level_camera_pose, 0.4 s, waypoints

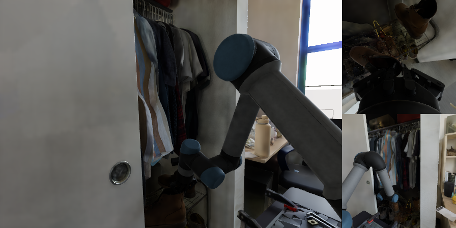R 40 464 750, -11 91 40, 96 -1 29, 14. Camera 395, 0 11 99, 100 3 0
R510616437489591540596499529014

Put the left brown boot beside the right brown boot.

R514614454505591542599500488000
